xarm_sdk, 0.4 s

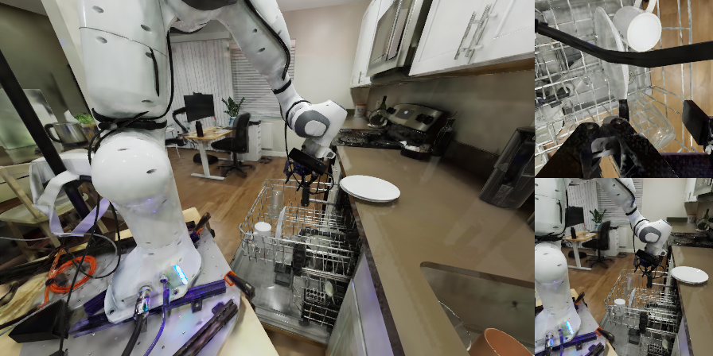R 486 35 5, -20 32 -92, -45 81 38, 49. Camera 28 -415 357, 52 72 -45, 81 -59 0
arm.set_servo_cartesian([486.4, 35.3, 4.8, 157.6, -0.9, -150.8])
arm.set_gripper_position(501)

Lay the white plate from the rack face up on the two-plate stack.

arm.set_servo_cartesian([492.1, 29.4, -77.0, 149.6, -0.4, -140.8])
arm.set_gripper_position(445)
